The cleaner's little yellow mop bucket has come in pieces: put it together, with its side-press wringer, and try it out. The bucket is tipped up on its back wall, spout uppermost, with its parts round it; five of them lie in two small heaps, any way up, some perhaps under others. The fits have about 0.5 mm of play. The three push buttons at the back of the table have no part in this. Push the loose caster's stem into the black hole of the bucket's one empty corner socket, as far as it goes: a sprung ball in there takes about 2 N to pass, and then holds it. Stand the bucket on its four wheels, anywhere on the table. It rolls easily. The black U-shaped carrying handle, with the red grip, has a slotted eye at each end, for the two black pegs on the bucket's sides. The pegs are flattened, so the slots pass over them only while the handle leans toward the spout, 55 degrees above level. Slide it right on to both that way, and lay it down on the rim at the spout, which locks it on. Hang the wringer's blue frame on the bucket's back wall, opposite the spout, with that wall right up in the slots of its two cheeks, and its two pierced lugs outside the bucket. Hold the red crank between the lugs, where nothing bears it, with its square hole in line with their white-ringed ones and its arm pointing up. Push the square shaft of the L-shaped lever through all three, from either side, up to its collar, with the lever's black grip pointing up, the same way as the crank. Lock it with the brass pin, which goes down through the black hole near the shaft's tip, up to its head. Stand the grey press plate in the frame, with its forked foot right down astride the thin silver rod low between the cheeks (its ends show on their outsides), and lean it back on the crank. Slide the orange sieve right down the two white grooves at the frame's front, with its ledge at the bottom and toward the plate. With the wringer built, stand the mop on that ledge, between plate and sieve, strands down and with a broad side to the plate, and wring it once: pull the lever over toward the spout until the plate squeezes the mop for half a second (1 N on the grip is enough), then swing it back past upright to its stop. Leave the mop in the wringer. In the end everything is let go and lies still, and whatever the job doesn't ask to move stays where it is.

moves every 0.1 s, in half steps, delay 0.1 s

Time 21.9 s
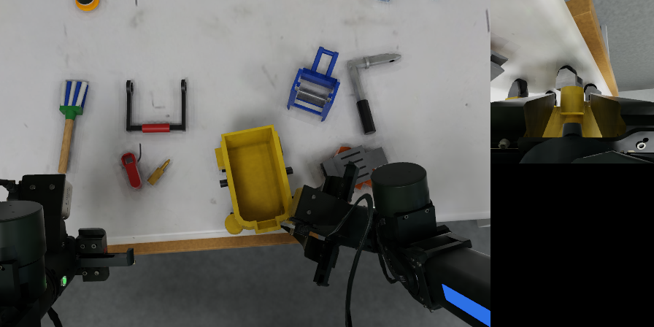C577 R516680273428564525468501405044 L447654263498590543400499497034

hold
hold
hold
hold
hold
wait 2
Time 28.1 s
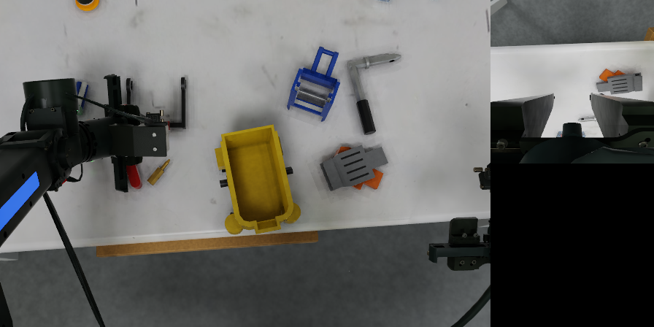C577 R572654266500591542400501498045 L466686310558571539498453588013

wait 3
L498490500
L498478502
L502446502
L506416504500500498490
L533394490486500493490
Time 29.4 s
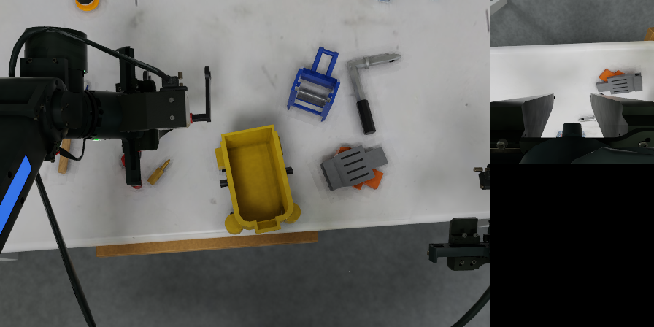C577 R572654266500591542400501498045 L480657303564575520493479598013

L585426405441494488490
L585432397441492490490
L583442391436492494490
L582450389434492498490
L569464402438492502490
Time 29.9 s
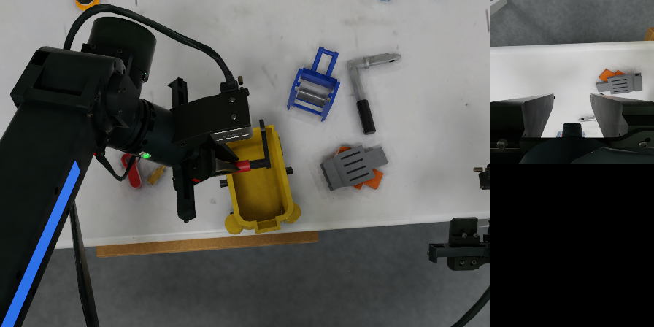C577 R572654266500591542400501498045 L499643281567573488488527596013

L556474418446492504490
L531492458466494502490
L515508491482496501490
L506506504494498498490
L504498502
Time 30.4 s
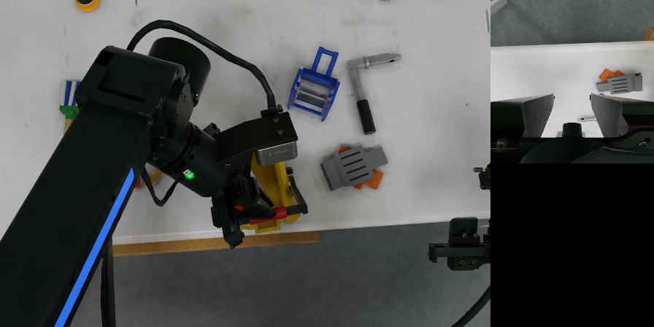C577 R572654266500591542400501498045 L508642269566569469483554583013

L504496500
L504498500
L504496500
L504496500
L504496500
L502498500
hold
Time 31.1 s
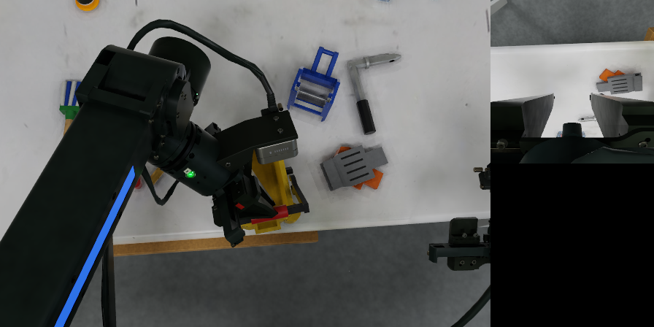C577 R572654266500591542400501498045 L508641269566568469483554582013

hold
hold
L498502504
L497506508502502502490
L497510508
L495512508
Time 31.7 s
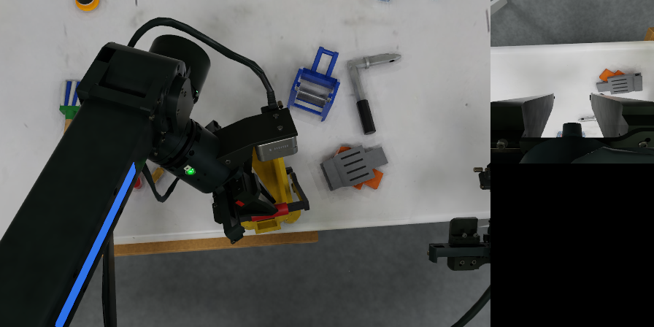C577 R572654266500591542400501498045 L508642270566568469483554583013

L495512508
L495512508
L495514510
L495512510
L496508506
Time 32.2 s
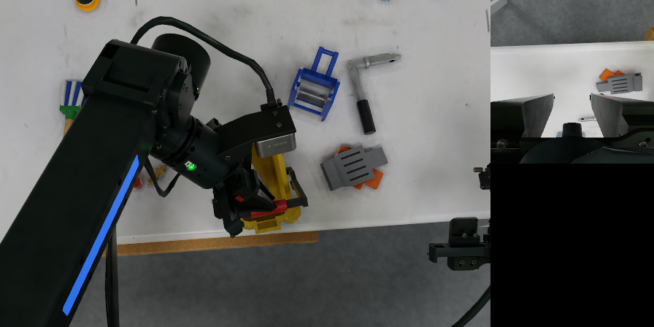C577 R572654266500591542400501498045 L508644271566568468484554582013

L496504504
L496504502
L496504502
L498504502
L498502502
L498502500
hold
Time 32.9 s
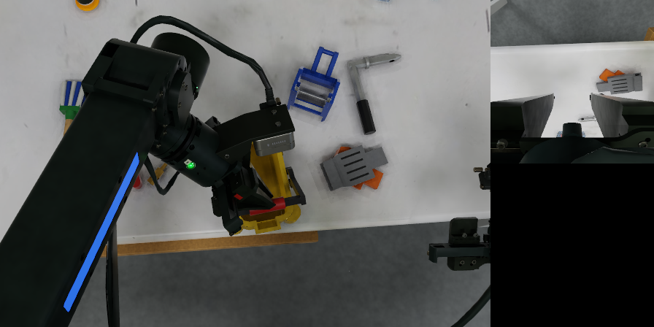C577 R572654266500591542400501498045 L508645272566569469483554583013

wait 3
L500502502
L498504504
L498506506
L498508506
L500508506
L499510508
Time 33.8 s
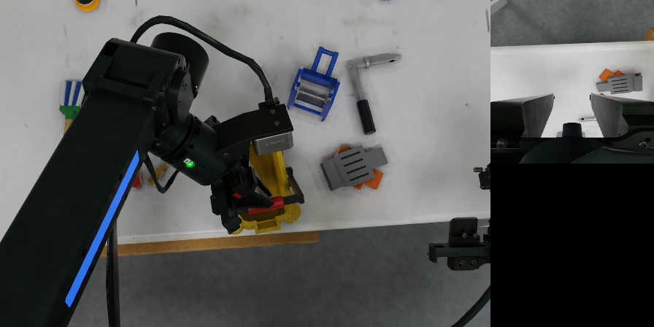C577 R572654266500591542400501498045 L507646272566569469484553583013

L497512510
L497510510
L499512508
L499512508
L497512508
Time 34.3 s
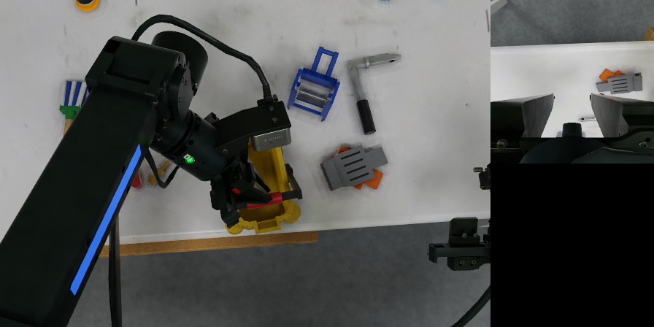C577 R572654266500591542400501498045 L507648274566569469484553583013

L497512508
L498508504
hold
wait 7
L502506494516500503490
L505510486530498506490
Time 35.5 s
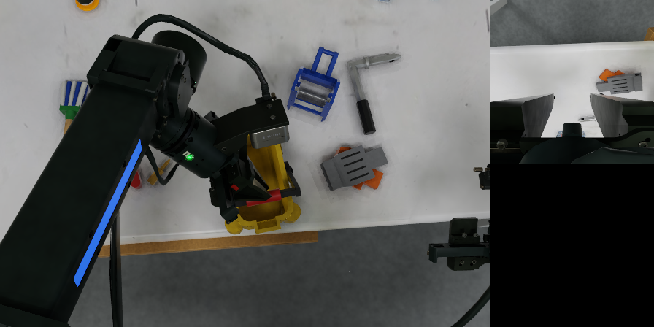C577 R572654266500591542400501498045 L507650275566568470484552584013

L505512486539498511490
L507514488541498511490
L505514490538498509490
L504510494532498506490
L504508496526498506490
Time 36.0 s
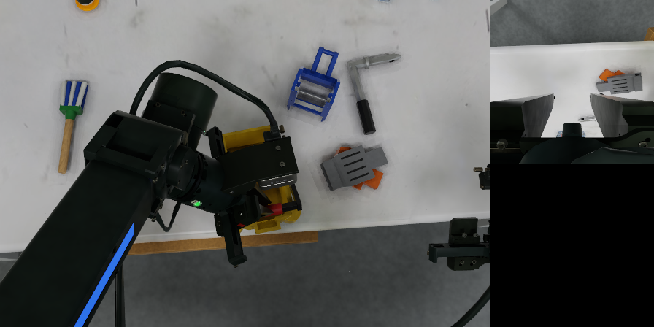C577 R572654266500591542400501498045 L507653271562578491482525595012

L504508496526498506490
L504508496526498506490
L504508496526496506490
L502504498518496503490
L502500500508498501490
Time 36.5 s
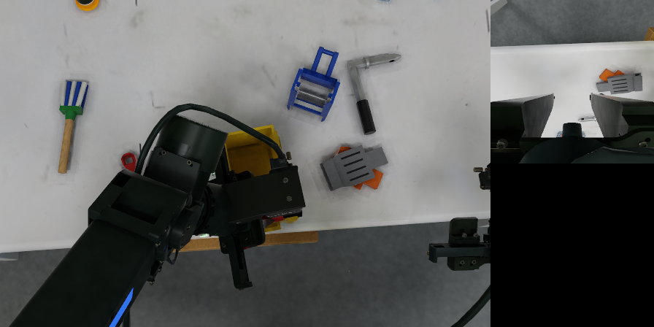C577 R572654266500591542400501498045 L508656269559581507481506598012

L502496502
L502496502
L500496502
L500494502
L502496502
L500496500
hold
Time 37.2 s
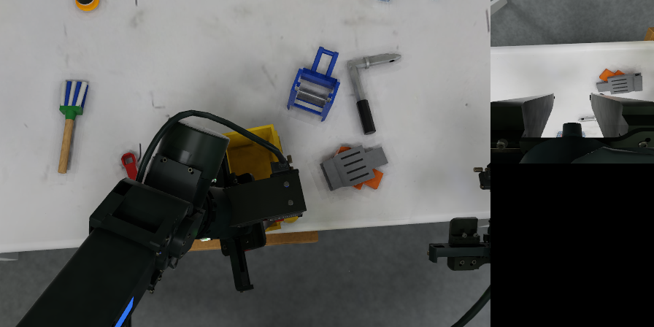C577 R572654266500591542400501498045 L508656269559581508481504598012

hold
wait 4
L502498500500500500515
L502498500500500500515
L502498500500500500512
hold
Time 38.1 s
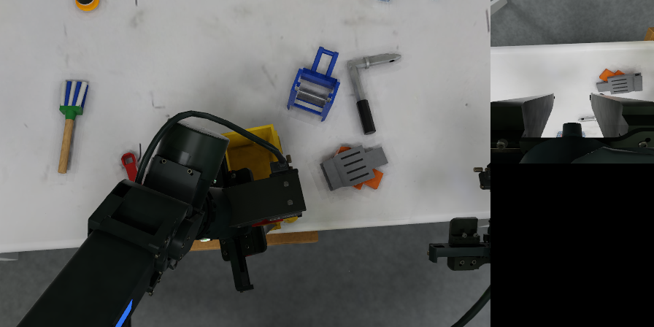C577 R572654266500591542400501498045 L508656269558581509480503598025

hold
hold
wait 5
R497496510500502500539 L496490500
R495494522498504500539 L490478499
R483488551498508500524 L460472503498482504500
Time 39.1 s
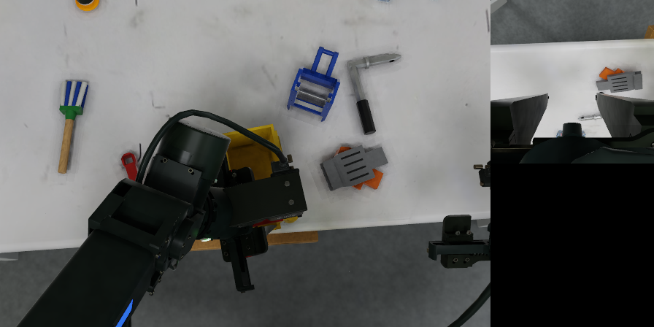C577 R572654268500591542400501499069 L508655269558581509480504598026

R475486572496514500506 L433472508493466508500
R459486597498520500500 L403490512489444513500
R446490611498524500500 L385506508487430515500
R434502612500526498500 L379512504489422515500
R427510607500526498500 L383510504491422513500
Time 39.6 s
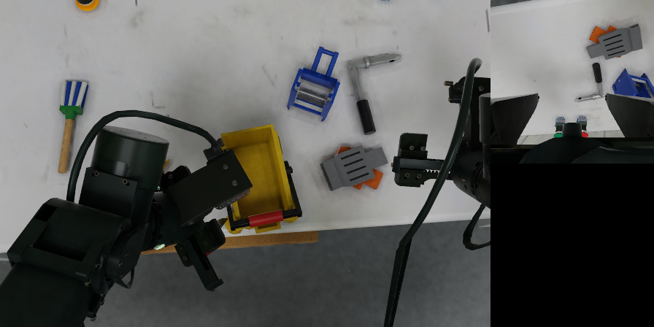C577 R562650291505591542401501510083 L488651270545586523446506584026

R417524597500526498500 L386510500493420512500
R412532588502526498500 L384512494495420510500
R407546576504526498500 L385510486497420508500
R401556568506526498500 L387510484501418508500
R419566549504522498500 L403508481504428506500
